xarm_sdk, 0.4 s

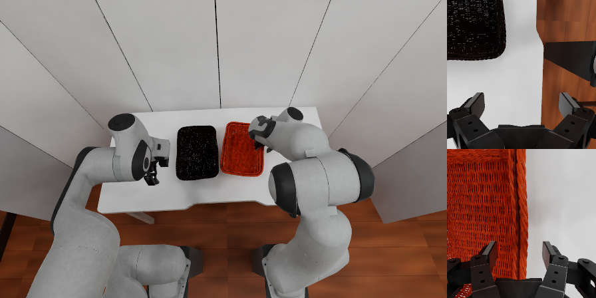R 513 -198 90, 2 24 -97, -12 -96 -25, 52. L 322 258 303, -5 -1 -100, -100 -3 5, 85. Camera 8 -12 1117, 44 1 -90, -1 -100 -2
right.set_servo_cartesian([513.2, -197.6, 89.7, -165.8, 0.4, -7.2])
right.set_gripper_position(521)
left.set_servo_cartesian([321.5, 257.9, 302.9, 177.4, -0.3, -88.2])
left.set_gripper_position(850)

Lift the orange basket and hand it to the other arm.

right.set_servo_cartesian([518.5, -193.0, 66.0, -165.9, 0.1, -7.1])
right.set_gripper_position(423)
